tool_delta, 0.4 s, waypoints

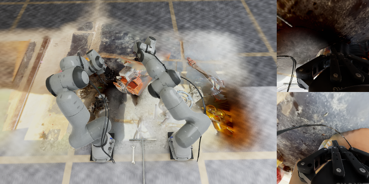R -20 1172 879, -37 91 -17, 79 22 -57, 0. L -228 1154 725, 46 86 -20, 62 -15 77, 0. Camera 1232, -1 89 46, 100 1 0

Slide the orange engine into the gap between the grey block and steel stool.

R486501501498497499500 L487498504500498499500
